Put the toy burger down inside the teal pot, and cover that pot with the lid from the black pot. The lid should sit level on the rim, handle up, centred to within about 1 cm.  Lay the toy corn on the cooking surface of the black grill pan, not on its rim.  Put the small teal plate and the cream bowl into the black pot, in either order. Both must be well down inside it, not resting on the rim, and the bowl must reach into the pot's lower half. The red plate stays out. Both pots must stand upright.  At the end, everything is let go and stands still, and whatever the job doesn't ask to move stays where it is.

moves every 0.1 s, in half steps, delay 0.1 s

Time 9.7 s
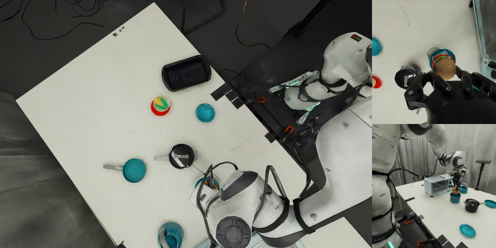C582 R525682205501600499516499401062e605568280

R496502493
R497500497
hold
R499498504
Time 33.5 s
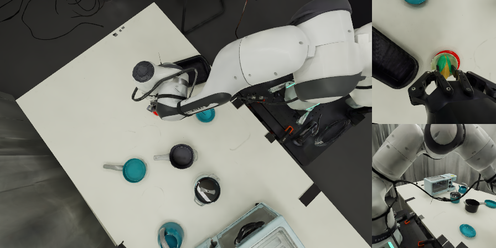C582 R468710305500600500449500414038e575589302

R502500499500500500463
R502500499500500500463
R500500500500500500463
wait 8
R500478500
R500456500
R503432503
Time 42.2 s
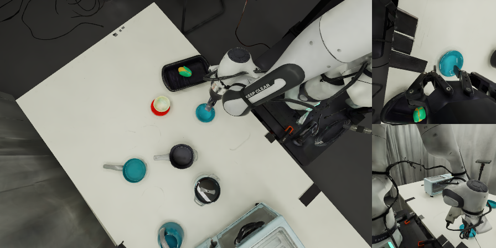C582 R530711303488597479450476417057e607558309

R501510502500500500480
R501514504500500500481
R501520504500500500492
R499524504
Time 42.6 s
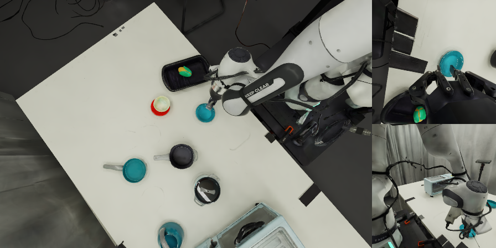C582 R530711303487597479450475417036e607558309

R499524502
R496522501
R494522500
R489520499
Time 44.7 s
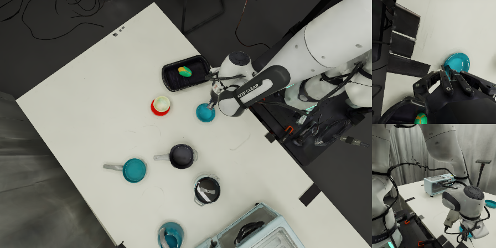C582 R531716303487597479450475417011e603561309

R502502499500500500489
R502502499500500500490
R502502499500500500490
hold
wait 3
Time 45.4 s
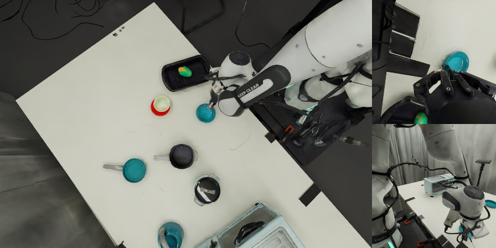C582 R531716303487597479450475417010e603561309

hold
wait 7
R501488498
R499472496
R498456494
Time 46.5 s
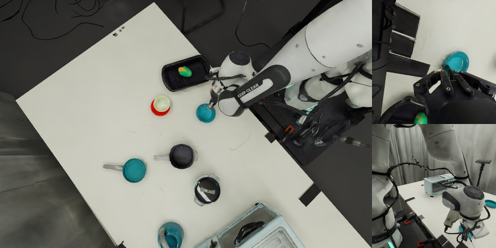C582 R531716303487597479451475417010e603560309

R497440490
R497428488
R496420487
R490410474496506499491
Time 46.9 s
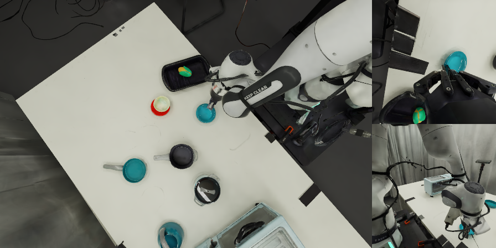C582 R530711302487597481452477415009e608558309

R483402461494508500491
R472380439492510500491
R466364422490512503491
R454354405488516503491
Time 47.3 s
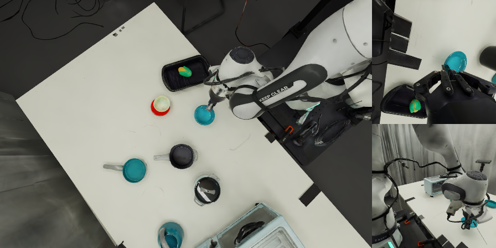C582 R527698295485597479450475417003e617554310

R445354393488516503500
R436376379488516503500
R427402369490516501500
R500500500500500500500
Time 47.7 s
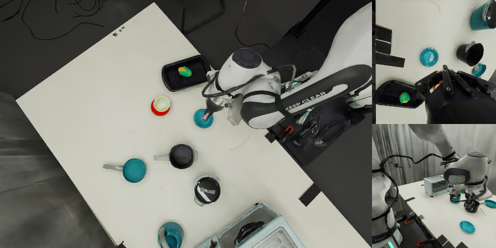C582 R518680278479595475447468422000e625552310

R500500500500500500500
R507510525
R493492510
R488486501
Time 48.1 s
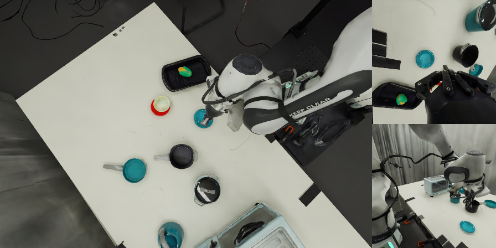C582 R520682278480595476447469421000e625552309

R488484501
R493506510500504500536
R497526520500506500536
R509566539501510498534
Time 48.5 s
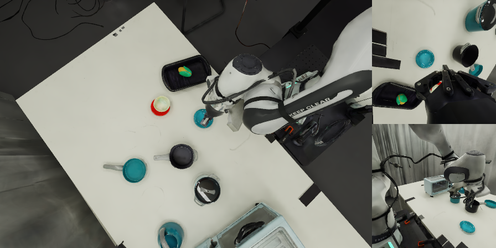C582 R520683278480595476446469422012e623552309

R520604557503512495524
R527624573506514492515
R529632581508514491505
R523606573506514492500
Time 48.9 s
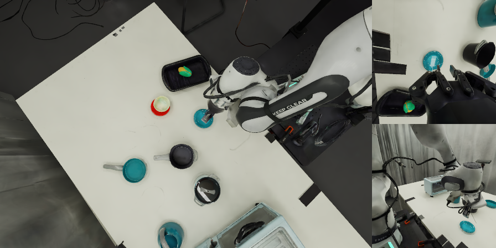C582 R525699287481596479440472425036e616555307

R516578562504512493500
R502542537503508497500
R492514517
R486498502
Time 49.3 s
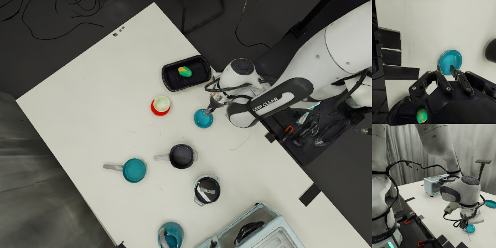C582 R529710295484597482436476427036e609558306

R484492496
R486492496
R486492496
R487492498
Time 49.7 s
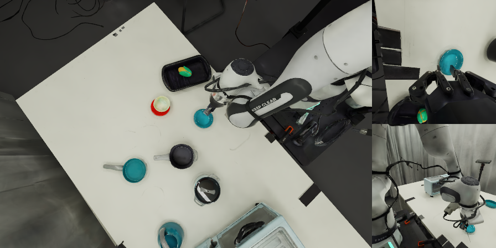C582 R528710295484597482436476427036e608558306

R489494499
R494496500
hold
hold
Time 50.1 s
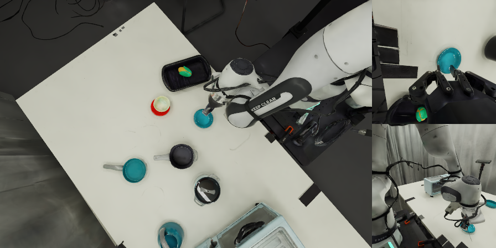C582 R527709295483597482436475427036e608558306

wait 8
R508512498
R512522497499498498500
R514534498
R515540500501498496500
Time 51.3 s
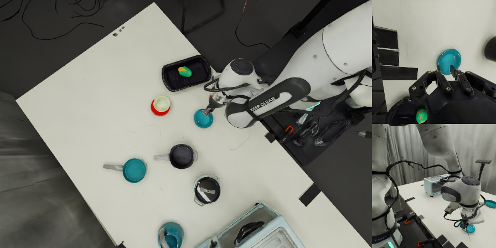C582 R528710294484597481436475428036e607559306

R507540504
R499536504
R493530504
R489524505
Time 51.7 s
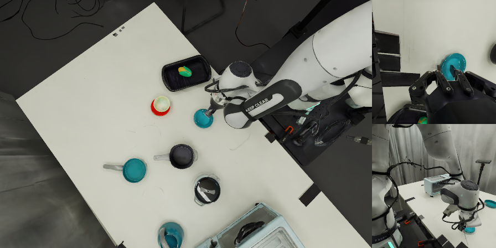C582 R531715293486597480435476428036e604560306

R490516507504498505500
R490512507504498505500
R490508509505498505500
R490506509505500503500
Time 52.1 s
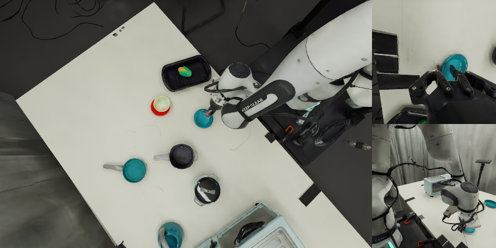C582 R530716293486597479435475428036e602561306

R490504509
R492504509
R494506508
R495506505
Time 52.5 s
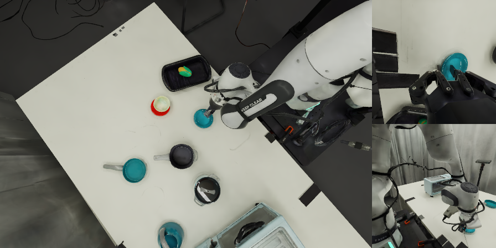C582 R530716294485597480435475428036e602561306

R499504502
hold
hold
hold
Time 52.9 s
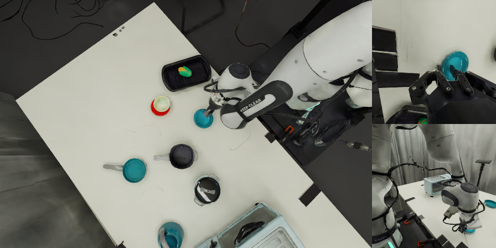C582 R529717294485597481435476428036e601562305

R502504499500498500464
R502504499500498500464
R502504499500498500466
R502504499500500500476
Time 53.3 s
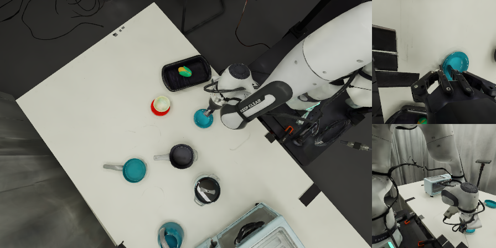C582 R529717294485597482436476427014e601562305

R499502498500500500486
R502502499500500500487
R502502499500500500487
hold
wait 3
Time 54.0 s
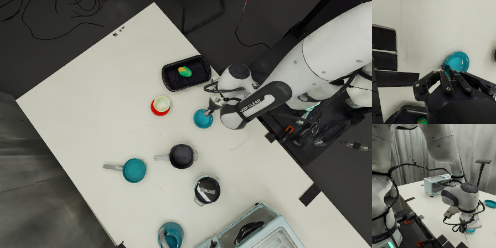C582 R529717294485597481436476427013e601562305

hold
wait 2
R499490496
R496478493
R493466490
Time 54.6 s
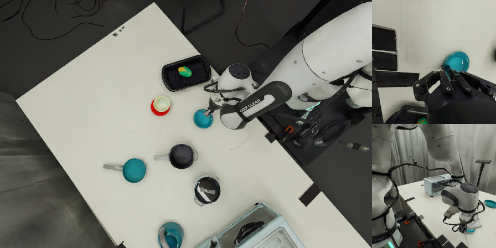C582 R529717294484597482437476426013e601562305

R492456488
R492446486
R494440485
R496436485495504497489
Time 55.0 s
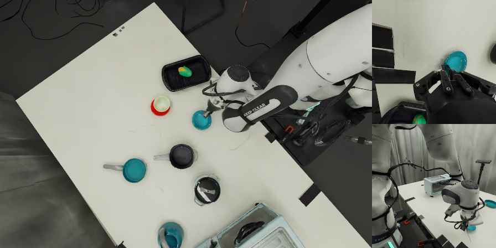C582 R526713292484597483438477425010e603561304

R498432484495504497490
R497430482495504497491
R497430482497504497492
R496430480497504497493
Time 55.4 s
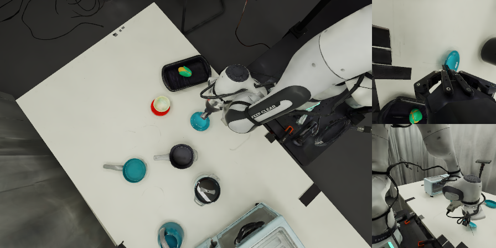C582 R523707289484597483438476426006e608559304

R496430480497504497495
R496430480497504497500
R495432483497504497500
R499444490496504495500
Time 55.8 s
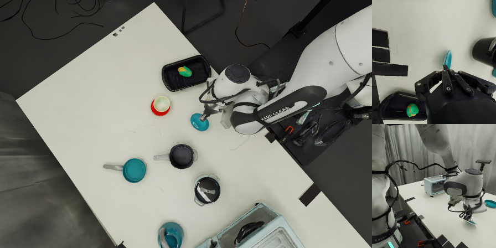C582 R521701286483597483438476426002e612557305

R503458497496504495500
R507468502497504497500
R507474504
R507476504
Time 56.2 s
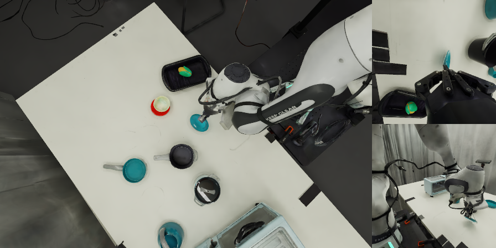C582 R521698285483597482437476426002e614556306

R507474504
R507476502
R506480500
R506490500
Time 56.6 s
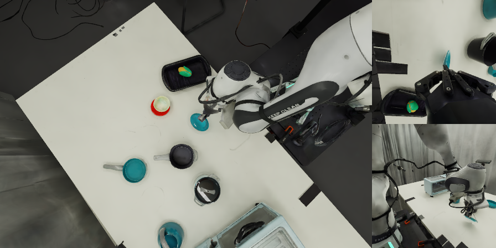C582 R521696285484597482436476427002e615555307

R508498500
R507504502
R504506501
R501504502
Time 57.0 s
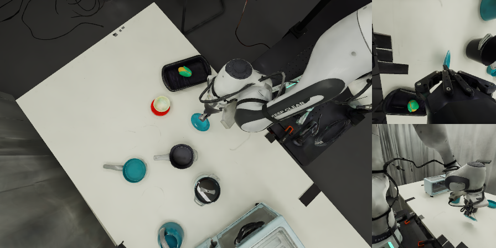C582 R522695285485597481436476427002e617554307

hold
hold
R496502501
R496502501
hold
R496502501
R496502501
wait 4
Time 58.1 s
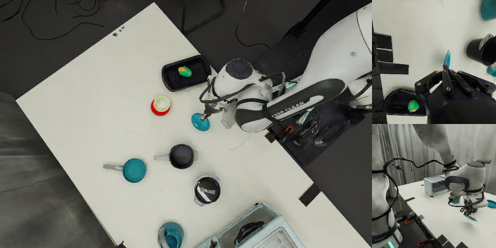C582 R522695286484597482436476427002e617554307

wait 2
R499480498
R499456498498502501498
R491416482495508504498
R483382463491512505498
R470382423489514505498
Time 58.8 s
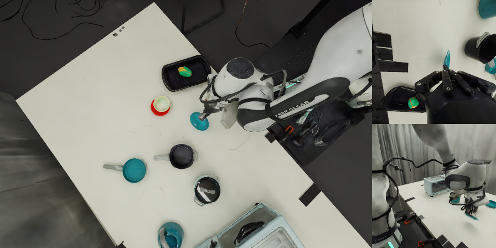C582 R519689285481597482435474429002e620553308

R459398391487516506498
R447438365489514505498
R438472349490514503498
R430496347492514502498
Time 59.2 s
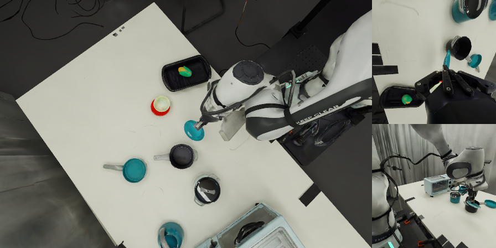C582 R513675267475594478432467435002e623553307

R420510350493514504498
R426516378494512502498
R435516402494510502498
R452510441496508501498
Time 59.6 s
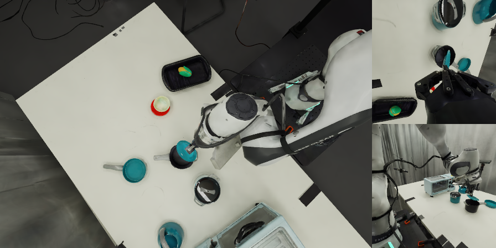C582 R505676248472593476429463440002e616556301

R467504470
R479500485
R487496491
R490494493
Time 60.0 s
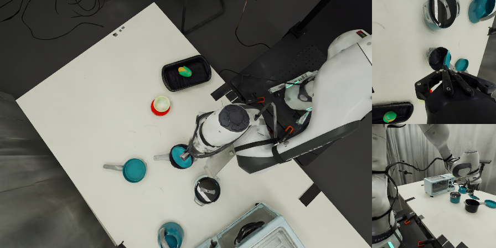C582 R501677245471593476428462441002e612558298

R492494494
R494498493
R497500497
hold
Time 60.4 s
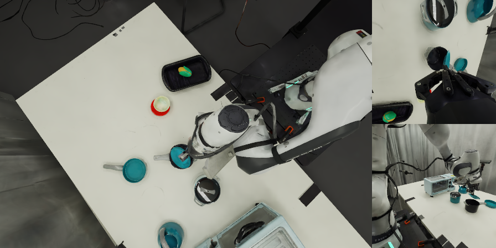C582 R500677244470592476428462442002e612558298

hold
hold
hold
hold
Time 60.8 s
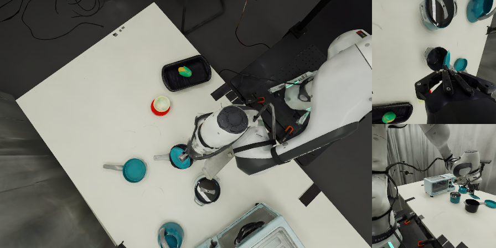C582 R500677244471592476428462442002e611558298

R505520503
R507540502
R507562502
R505578503
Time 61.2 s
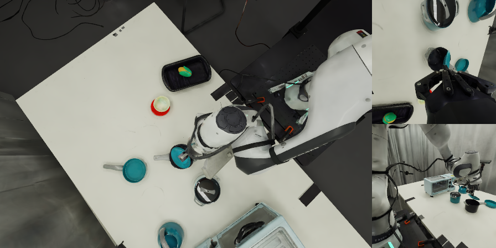C582 R501680244472593476427464442002e609559297

R501586502
R499588502
R499584504
R497578505
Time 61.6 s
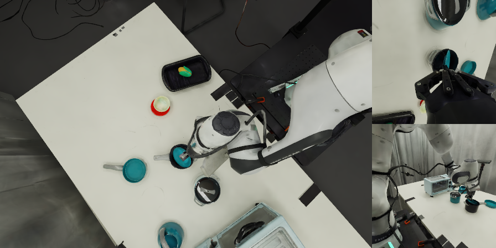C582 R502693244473593476426464443002e603563294

R495558504
R493544504
R492522502
R492508500500498506498
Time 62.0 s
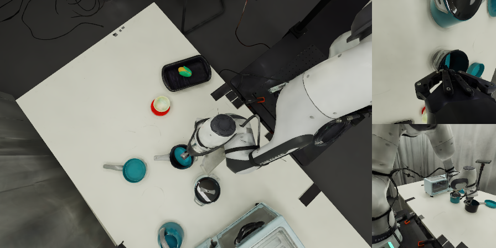C582 R502702244473593476426465443002e598567293

R492500502500498506498
R492496502500498506498
R495498504
R495498504
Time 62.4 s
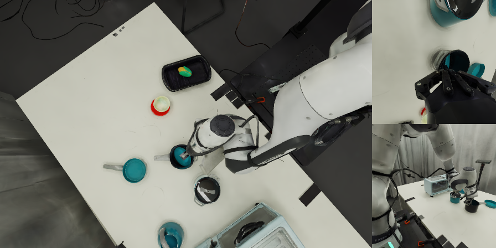C582 R501702244473593476426464443002e597568293

R497500503
hold
hold
R504502501
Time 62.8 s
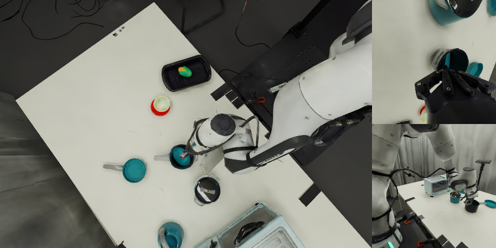C582 R501702244471593476428462442002e597568293

R504500501
R504500501
R504500501
R504498501
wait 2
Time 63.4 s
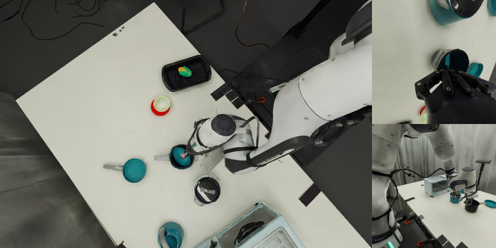C582 R501702244471593476428462442002e597568292

hold
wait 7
R502498499499500498514
R502498499499500498511
R502496499499500498510
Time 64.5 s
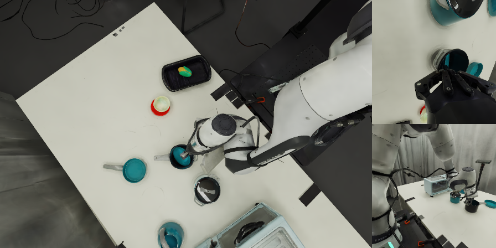C582 R501702245471593476428462442012e598567292

R502494499
R499478498
R499462496
R498446499501502496500
